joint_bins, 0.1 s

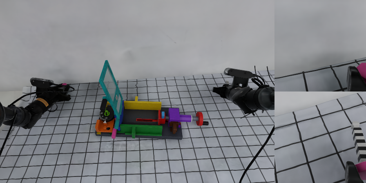R joints 6 120 -64 52 -22 -36, 518 -331 49, 75 -25 -61, -32 -95 -1, 25. L joints 22 136 -74 46 -52 -24, 566 381 52, 93 -25 -26, -26 -97 0, 22. Camera 24 39 577, 69 2 -72, -1 -100 -4

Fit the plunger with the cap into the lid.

129 128 126 127 134 125 0 127 125 130 119 133 130 0
